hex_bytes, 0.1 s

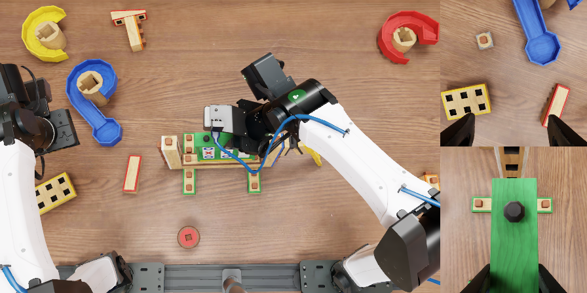R 30 728 250, -51 86 0, -3 -2 100, 30. L -306 690 243, -9 95 30, 95 -1 32, 53. Camera 910, 2 95 31, 100 -2 0

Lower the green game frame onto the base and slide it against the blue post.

8627FE76A7D98397E0FFF8008008008008008006CF
